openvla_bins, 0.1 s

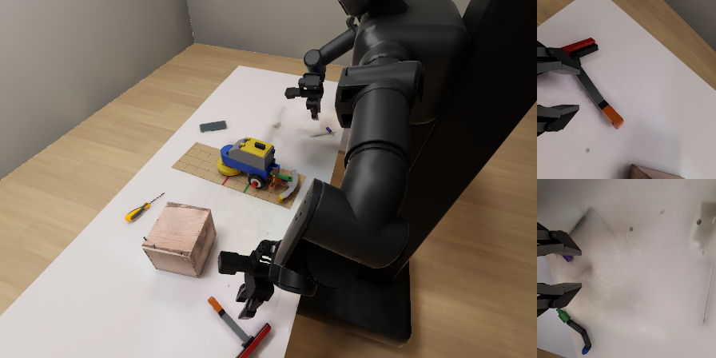R 239 -320 1362, 28 46 84, 28 -88 38, 40. L -68 343 736, -44 81 38, -21 -51 83, 44. Camera 851, 0 -68 -73

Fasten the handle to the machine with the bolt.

131 129 128 120 137 139 98 128 131 125 128 141 135 103
